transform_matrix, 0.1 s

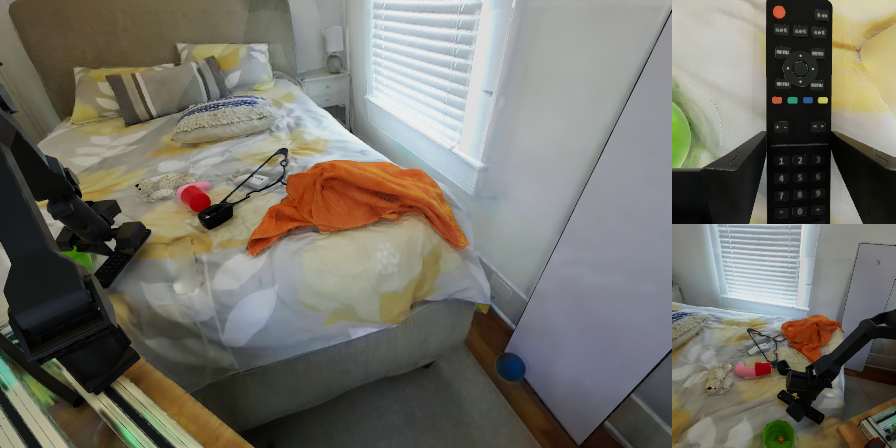R 382 -184 52, 15 -26 -95, -85 -52 0, 44. Camera -428 26 535, 47 -66 -58, -84 -53 -8
matrix: 0.497 -0.854 0.155 0.382 -0.813 -0.520 -0.262 -0.184 0.304 0.004 -0.953 0.052; gripper: 0.044

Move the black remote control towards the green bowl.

matrix: 0.482 -0.863 0.152 0.385 -0.820 -0.506 -0.266 -0.181 0.307 0.004 -0.952 0.052; gripper: 0.034
